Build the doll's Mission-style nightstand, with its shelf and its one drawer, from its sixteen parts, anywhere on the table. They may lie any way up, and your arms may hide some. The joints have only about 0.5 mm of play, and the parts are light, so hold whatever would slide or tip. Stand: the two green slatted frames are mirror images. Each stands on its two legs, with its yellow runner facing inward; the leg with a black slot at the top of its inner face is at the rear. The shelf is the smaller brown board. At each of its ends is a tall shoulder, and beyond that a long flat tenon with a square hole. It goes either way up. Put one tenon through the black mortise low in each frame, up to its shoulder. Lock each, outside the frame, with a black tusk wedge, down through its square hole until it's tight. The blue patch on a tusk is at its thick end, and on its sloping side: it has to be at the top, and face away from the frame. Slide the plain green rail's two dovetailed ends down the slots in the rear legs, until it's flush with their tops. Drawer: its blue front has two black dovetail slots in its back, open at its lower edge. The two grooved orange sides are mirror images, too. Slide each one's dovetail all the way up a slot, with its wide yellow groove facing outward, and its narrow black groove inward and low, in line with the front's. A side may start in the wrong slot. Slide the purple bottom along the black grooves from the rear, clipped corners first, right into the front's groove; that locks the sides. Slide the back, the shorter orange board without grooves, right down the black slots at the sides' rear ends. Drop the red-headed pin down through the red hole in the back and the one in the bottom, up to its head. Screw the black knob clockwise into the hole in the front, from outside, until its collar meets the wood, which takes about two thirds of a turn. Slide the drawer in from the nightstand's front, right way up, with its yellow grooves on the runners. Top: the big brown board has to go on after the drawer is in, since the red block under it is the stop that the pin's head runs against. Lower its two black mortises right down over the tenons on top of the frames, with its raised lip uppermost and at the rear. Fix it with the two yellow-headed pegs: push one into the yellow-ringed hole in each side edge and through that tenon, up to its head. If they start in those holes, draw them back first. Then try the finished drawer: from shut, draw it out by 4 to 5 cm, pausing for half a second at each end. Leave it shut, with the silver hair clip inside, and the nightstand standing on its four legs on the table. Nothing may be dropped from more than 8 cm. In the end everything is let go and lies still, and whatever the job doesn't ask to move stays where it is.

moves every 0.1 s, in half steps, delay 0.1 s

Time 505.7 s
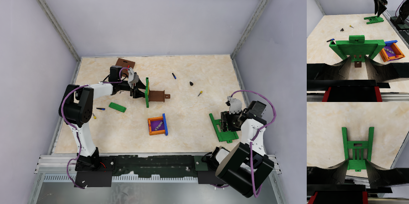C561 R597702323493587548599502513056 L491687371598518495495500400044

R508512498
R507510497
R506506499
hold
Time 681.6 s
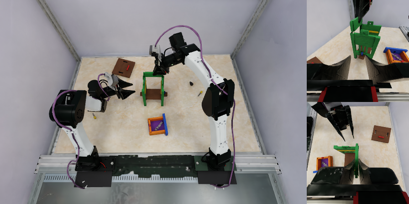C561 R498663385414551503504501600010 L471681375594497534534502406048

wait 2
R500504500
R499510502
R499514502
R501514503498500499491
R499514504
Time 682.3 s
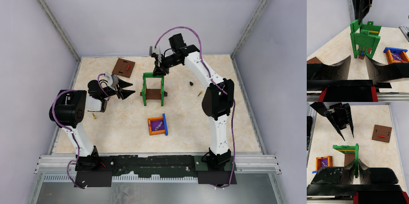C561 R498665385414551503504501600010 L471681375594497534534502406048

R501510503497500498491
R499510502
R499510502
R499510502
R501510503
R501510503
R501510503
R501510503
R499510502
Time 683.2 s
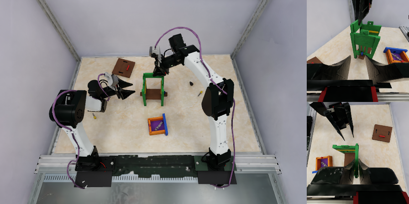C561 R498665385414551503504502600010 L471681375594497534534502406048

R499506502
hold
hold
hold
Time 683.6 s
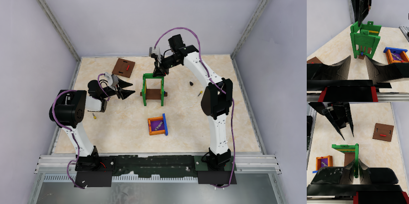C561 R498667385414552502504503600010 L471681375594497534534502406048

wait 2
R502502501
R500506500
R500510500502500501491
R500516500
R500520500504500501491
R498520499
R498516499
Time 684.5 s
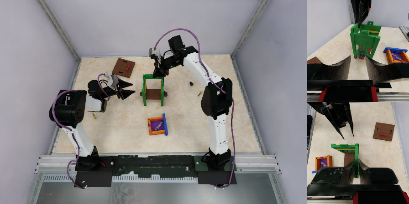C561 R498669385414551502504503600010 L471681375594497534534502406048

R501514498
R502514497
R503514495
R503512495
